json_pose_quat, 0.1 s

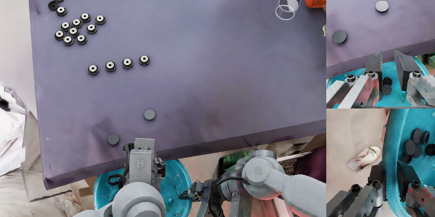R 339 -84 -82, 15 56 -81, 31 75 58, 14. L 429 -6 83, 62 -16 -77, -24 -97 0, 19. Camera 104 22 1025, 42 -9 -90, -20 -98 0
{"right": {"position": [0.339, -0.084, -0.082], "rotation": [0.025, 0.176, 0.936, 0.304], "gripper": 0.014}, "left": {"position": [0.429, -0.006, 0.083], "rotation": [0.043, 0.934, -0.116, 0.336], "gripper": 0.019}}

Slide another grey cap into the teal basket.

{"right": {"rotation": [0.026, 0.176, 0.936, 0.304], "gripper": 0.000}, "left": {"position": [0.489, -0.018, 0.071], "rotation": [0.041, 0.934, -0.113, 0.336]}}
